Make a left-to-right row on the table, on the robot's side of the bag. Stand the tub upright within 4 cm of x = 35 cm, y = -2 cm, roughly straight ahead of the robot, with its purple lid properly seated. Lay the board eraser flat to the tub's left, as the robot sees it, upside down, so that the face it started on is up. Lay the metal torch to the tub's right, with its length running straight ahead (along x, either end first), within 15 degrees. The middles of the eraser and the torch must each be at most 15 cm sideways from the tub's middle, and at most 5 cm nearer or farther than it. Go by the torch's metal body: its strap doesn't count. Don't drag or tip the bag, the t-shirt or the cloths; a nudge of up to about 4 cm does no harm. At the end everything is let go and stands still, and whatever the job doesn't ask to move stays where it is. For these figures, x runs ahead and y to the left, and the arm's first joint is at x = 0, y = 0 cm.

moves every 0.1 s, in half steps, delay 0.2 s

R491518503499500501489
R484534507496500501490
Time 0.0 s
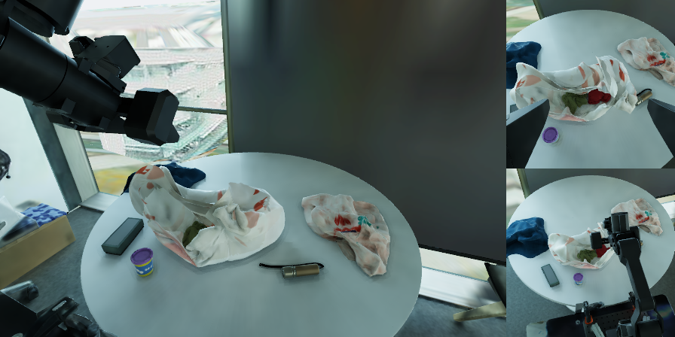C527 R462529344532564570591500459081

R476554509494500503500
R474562511494500503500
R466580513493500504500
R461588514491502503500
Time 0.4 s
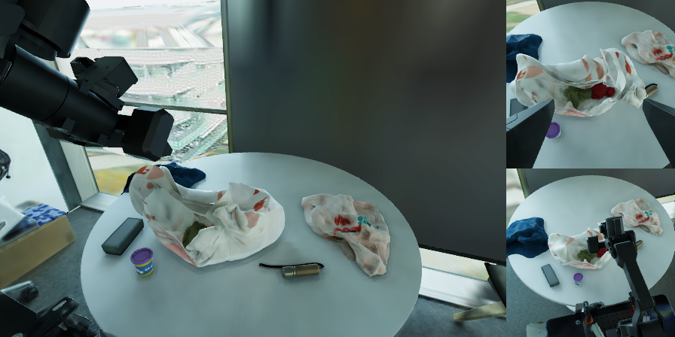C527 R458538345531567567591500459074

R457602516490502504500
R454608518490502504500
R451612518489500505500
R450612520489500505500
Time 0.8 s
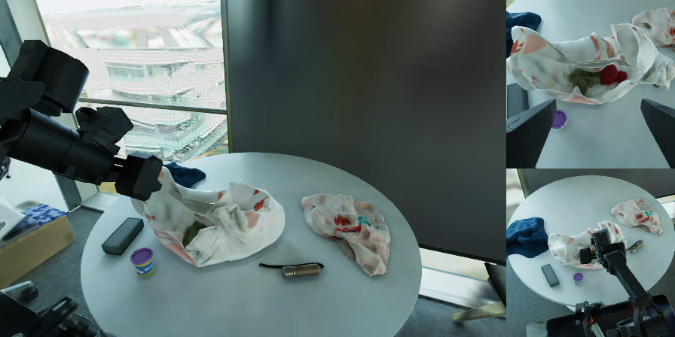C527 R449557348529572563591499459075

R453612520489500505500
R453610520490502504500
R456604517490502504500
R457598516491502505500
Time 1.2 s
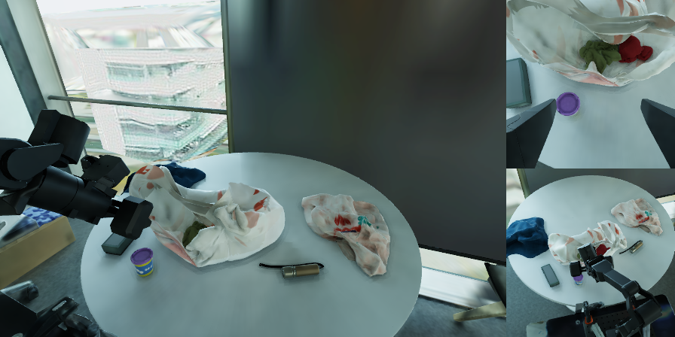C527 R440580352527578556591498459075

R464582514493500504500
R468572513494500503500
R476558509494500503500
R481548507
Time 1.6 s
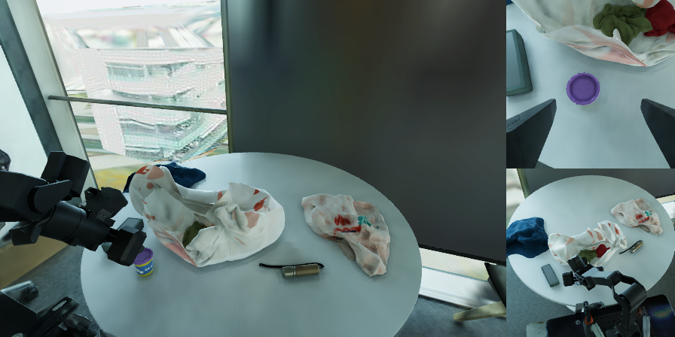C527 R432597354525582552591498458075

R489524505
R497506503
hold
hold
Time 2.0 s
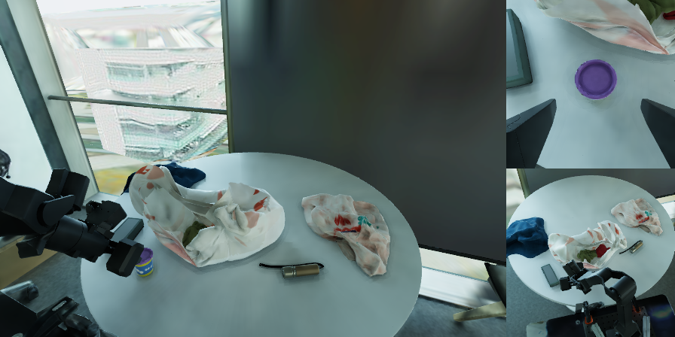C527 R429603355524583550591498458075

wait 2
R503510506496500501500
R505520511494500503500
R507528519493500504500
R508536523490500504500
R511540526490500504500
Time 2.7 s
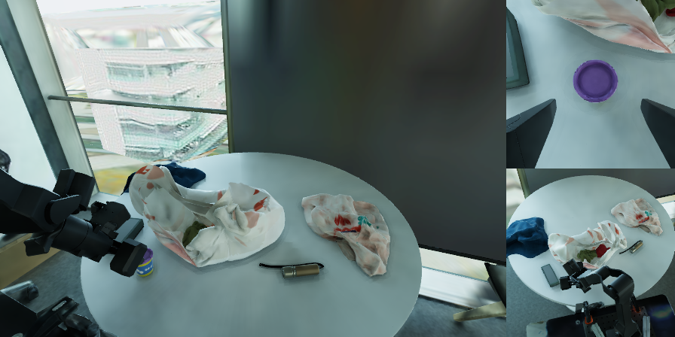C527 R431608358523585547591499458075

R513544526491500505500
R511540523494500503500
R508534520
R505526511
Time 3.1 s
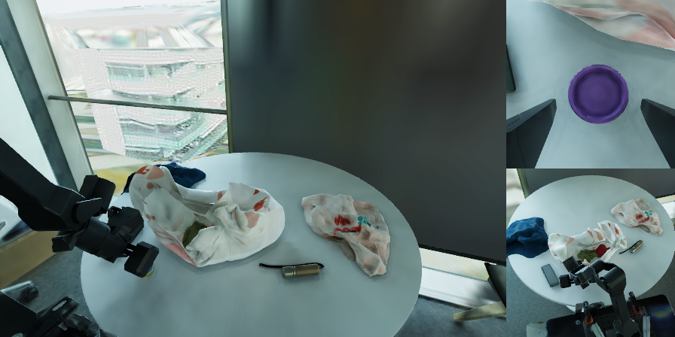C527 R433615362521588542591499457075

R504518510
R503510506
R501504504
hold
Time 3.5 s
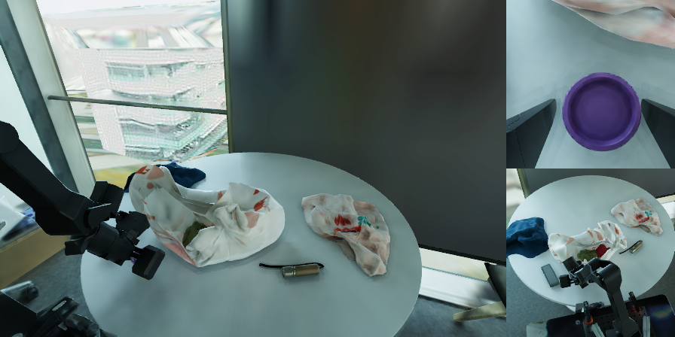C527 R434619364521588542591498458075

hold
hold
hold
R499500499499500501460
R500500500499500501460
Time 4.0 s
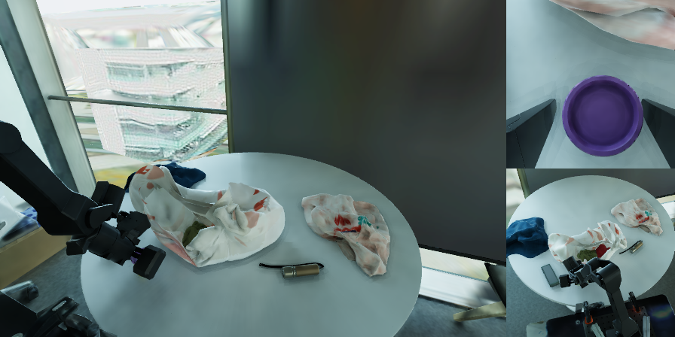C527 R434619364521588542591498458075

R500500500500500500474
R500498500500500500491
R501500499500500500492
R501498501500500500492
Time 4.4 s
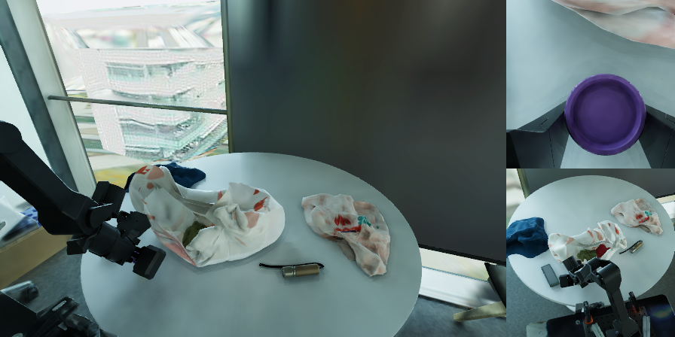C527 R434619364521589542591499458044

hold
hold
hold
hold
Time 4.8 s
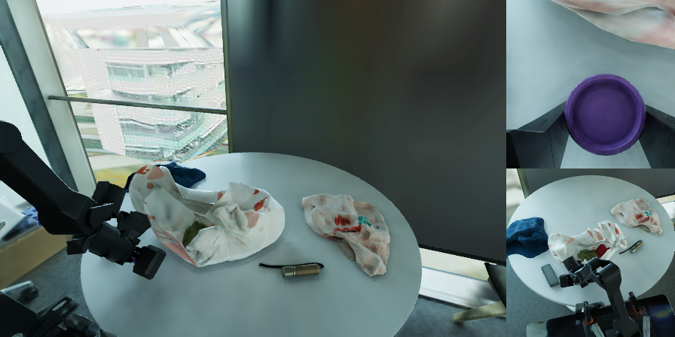C527 R434619364521589541591498458044

hold
R501480499
R503460497
R522458479
R541466462
R564486440
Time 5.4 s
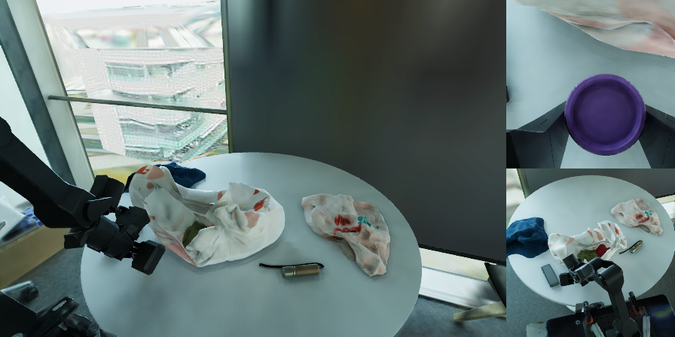C527 R435613363521588542591499458044

R577498427
R583506422
R580506425
R567512437
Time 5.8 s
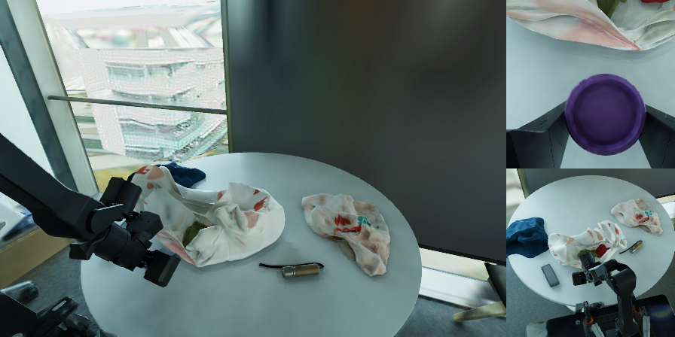C527 R449611350521589541590499457044

R557516447
R535526467
R520536481
R506534492
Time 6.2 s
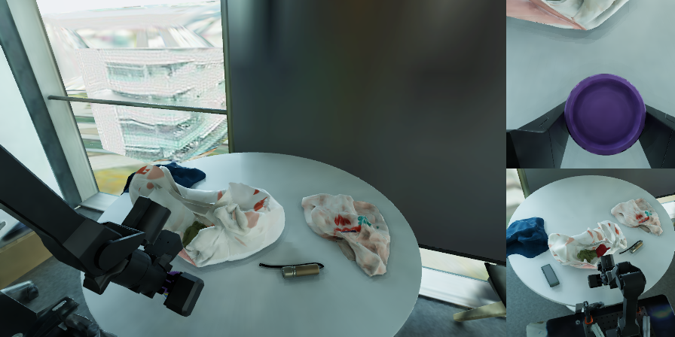C527 R461614339520589542591500458044

R502526496
R499512499
R499504499
hold
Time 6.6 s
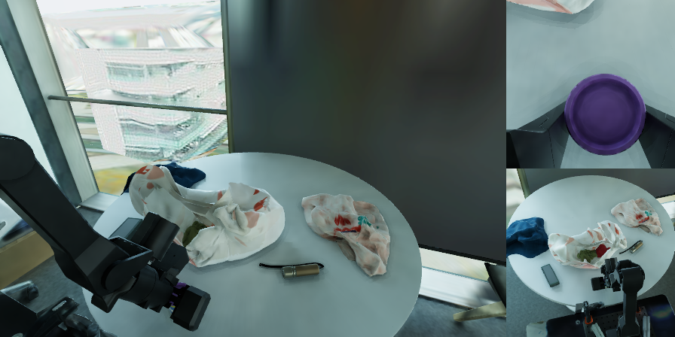C527 R462619338520588542590500457044

hold
R499500499500500500531
R499500499500500500531
R496484493500500500522
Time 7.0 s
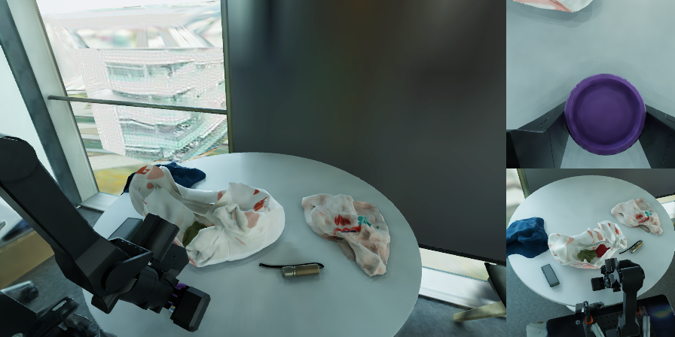C527 R462619338520589542590500457052

R492466483
R490450471
R490438463
R529440464496510504500
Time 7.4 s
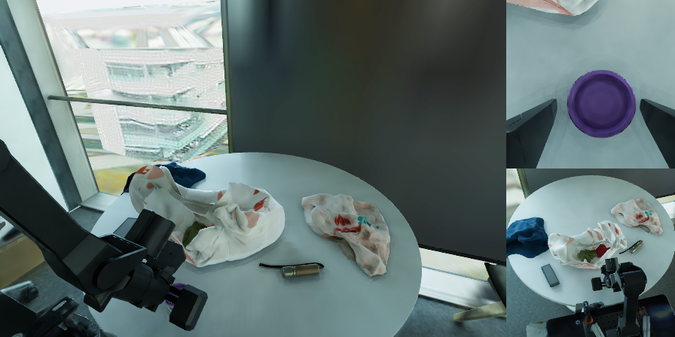C527 R460611334520588542591500457073

R568450464494518508500
R601458471493524510500
R614466472491526511500
R623468473493528513500
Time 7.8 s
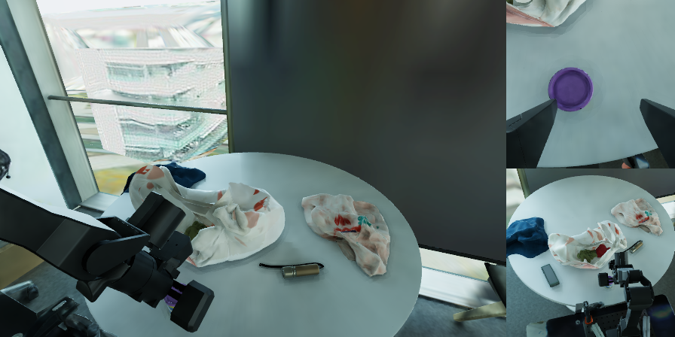C527 R474602328520591536584503446073

R623470473493528513500
R621470474494530514500
R621470477494530514500
R622478498497538514500
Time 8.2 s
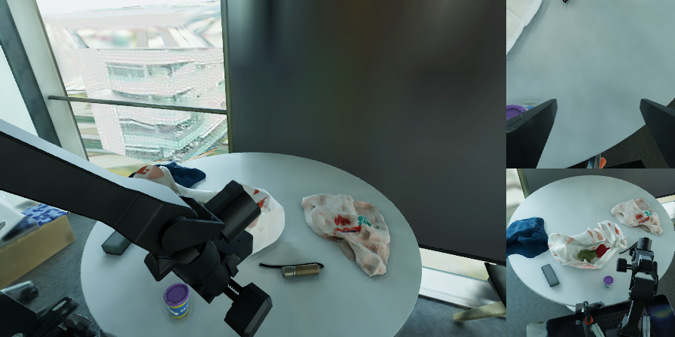C527 R495596324518594529573506432073

R623484519500546514500
R599504561502556514500
R578518589505562511500
R548530603507558507500
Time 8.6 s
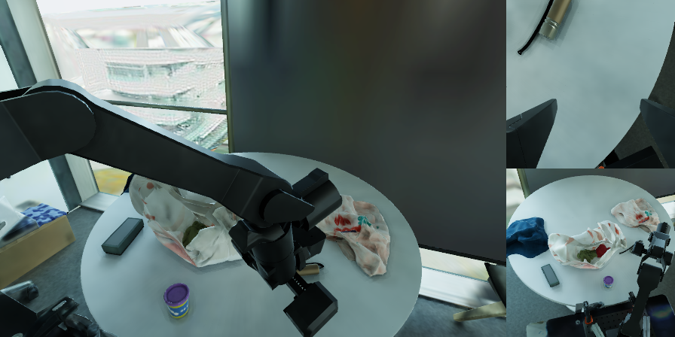C527 R519594327516596522549512413073

R531532603507554502500
R519530590506544500500
R515526580506538500500
R512522560504530502500
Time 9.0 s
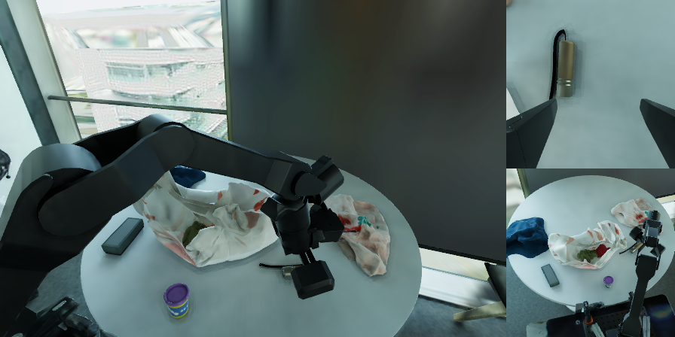C527 R527602349523596518510516402073

R508516550503524500500
R505508526503514500500
R503502509
hold
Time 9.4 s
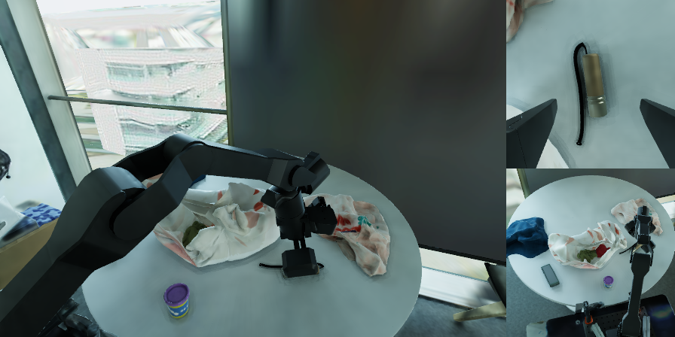C527 R528604357525596516497517401073

hold
hold
hold
hold
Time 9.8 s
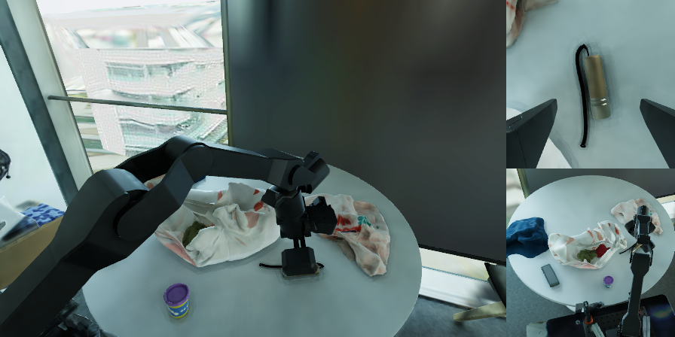C527 R529604357525596516496517402073

R504512502500498500471
R507524504500496500471
R510536507503494500485
R514540506504494499506
R515546508504494499500
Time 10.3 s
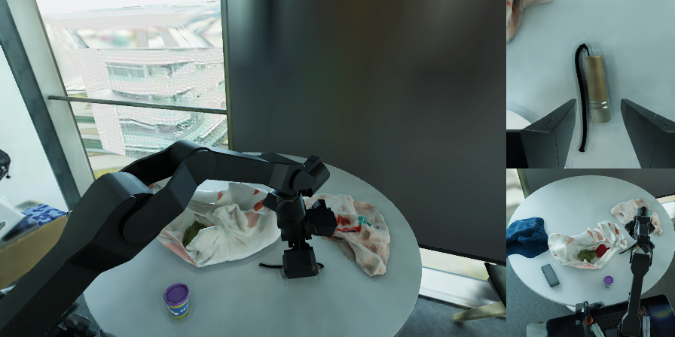C527 R530608358525595517498518402044

R515550508504494499500
R514544509503494500500
R513536507
R510524507
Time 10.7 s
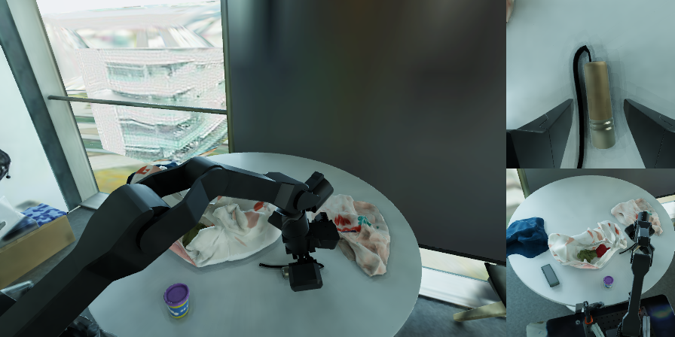C527 R532618359524595521503521402044

R507520504
R504510502
R503504500
hold
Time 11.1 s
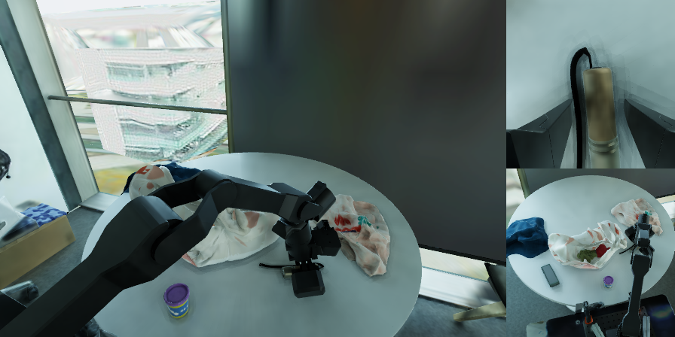C527 R534622360524595521503521402044

hold
hold
R501500499501500499468
R500500500503500500468
R499500499500500500482
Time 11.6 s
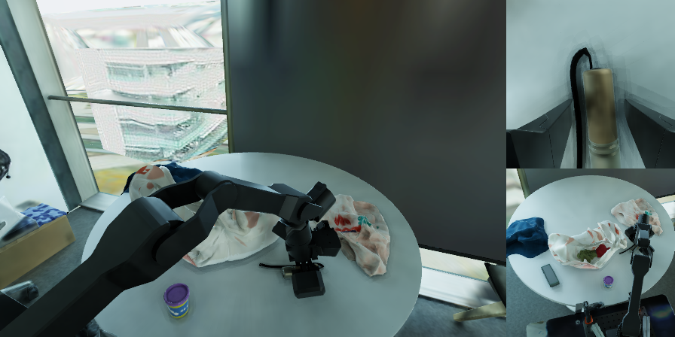C527 R534622360524595521503521402031

R500500500500500500490
R500500500500500500490
R500500500500500500491
hold
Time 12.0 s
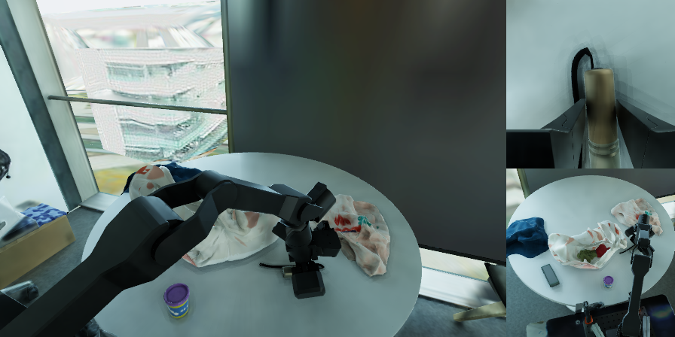C527 R534622360524595522503522402022

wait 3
R495482494
R490466487
R485460467500494500490
R486462450500488500490
R487484422499480501490
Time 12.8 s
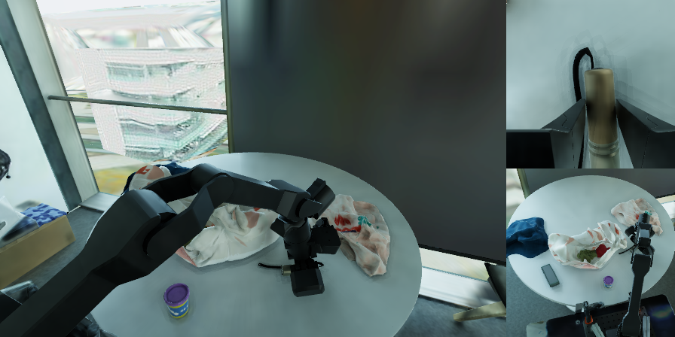C527 R532617357524595522504521402022

R491500406497476500490
R484512389496468498490
R474512385496462498490
R438508410496448498490
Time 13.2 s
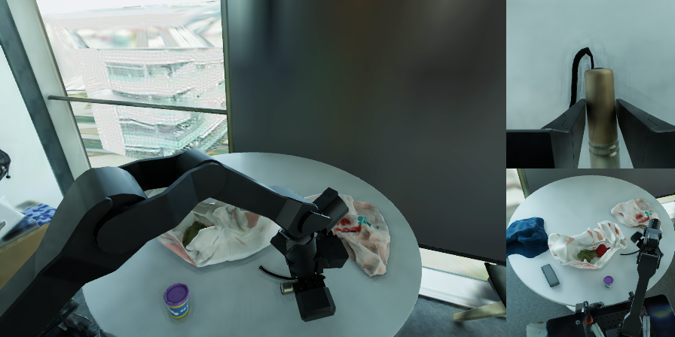C527 R529615339520595524520521404022

R408506438496440498490
R385504480497438497490
R380500506499442499490
R388498521499448499490
